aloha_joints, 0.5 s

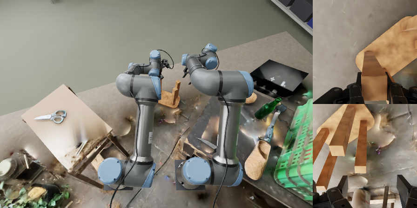R joints -93 -143 -70 -74 115 50, 690 -249 376, -25 44 -86, -84 -53 -3, 72. L joints -96 -157 -61 -48 85 52, 802 -35 263, 7 -10 -99, -85 -52 -1, 32. Camera -88 -24 1460, 47 1 -88, 0 -100 -1
[-1.671, -2.738, -1.059, -0.833, 1.481, 0.911, 0.36, -1.619, -2.493, -1.225, -1.290, 2.014, 0.874, 0.82]

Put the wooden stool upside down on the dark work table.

[-1.672, -2.738, -1.062, -0.834, 1.480, 0.911, 0.00, -1.564, -2.597, -1.211, -1.242, 2.071, 0.922, 0.82]
